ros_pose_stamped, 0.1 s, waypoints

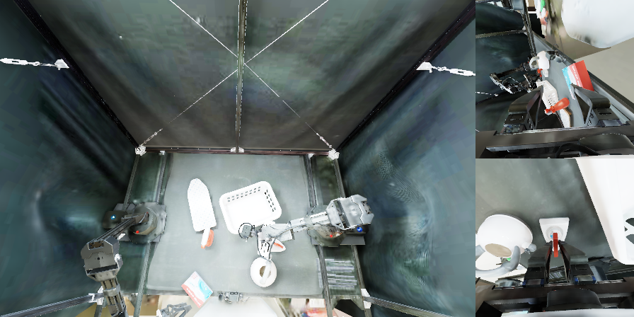R -88 -158 73, -5 -16 -99, 96 -29 0, 10. L -344 194 110, 27 -86 -43, -3 44 -90, 58. Camera -174 11 1146, 44 -1 -90, 2 -100 2
right_pose: {position: {x: -0.0882, y: -0.1582, z: 0.0730}, orientation: {x: 0.799, y: 0.596, z: -0.066, w: 0.050}}
right_gripper: {position: 0.0100}
left_pose: {position: {x: -0.3439, y: 0.1939, z: 0.1103}, orientation: {x: -0.084, y: 0.840, z: -0.524, w: 0.111}}
left_gripper: {position: 0.0582}

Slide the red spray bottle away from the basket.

right_pose: {position: {x: -0.0860, y: -0.1628, z: 0.0654}, orientation: {x: 0.803, y: 0.590, z: -0.069, w: 0.057}}
right_gripper: {position: 0.0000}
left_pose: {position: {x: -0.3602, y: 0.2014, z: 0.0365}, orientation: {x: -0.128, y: 0.778, z: -0.605, w: 0.110}}
left_gripper: {position: 0.0596}
